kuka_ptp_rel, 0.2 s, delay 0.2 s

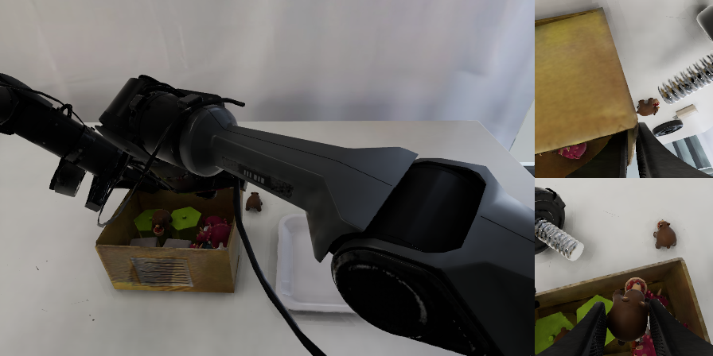R joints 53 139 -130 -28 68 75, 415 88 126, 58 -8 -81, -23 -97 -7, 31. L joints -1 126 -93 -52 67 -55, 458 183 95, 17 -66 -73, 96 -5 27, 6. Camera -8 -16 457, 80 1 -60, 0 -100 -1

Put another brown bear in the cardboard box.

R: PTP_REL {A1 -0.01, A2 0.58, A3 0.43, A4 -0.12, A5 -0.38, A6 0.21}
R: GRIP(27.2)
L: GRIP(1.1)
